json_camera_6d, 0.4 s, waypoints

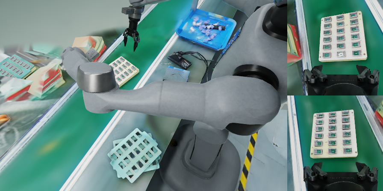R -91 -303 1156, -20 81 55, -70 -51 50, 85. L -244 -120 1039, 14 9 99, 70 70 -17, 87. Camera 904, 0 -55 -84
{"right": {"position": [-0.091, -0.303, 1.156], "rotation": [-0.686, 0.282, -0.671, -0.700, -0.507, 0.503], "gripper": 0.085}, "left": {"position": [-0.244, -0.120, 1.039], "rotation": [0.704, -0.709, -0.037, 0.695, 0.699, -0.166], "gripper": 0.087}}

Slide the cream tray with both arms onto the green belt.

{"right": {"position": [-0.089, -0.301, 1.156], "rotation": [-0.687, 0.282, -0.670, -0.700, -0.507, 0.504], "gripper": 0.101}, "left": {"position": [-0.241, -0.119, 1.040], "rotation": [0.701, -0.712, -0.040, 0.698, 0.696, -0.166], "gripper": 0.102}}
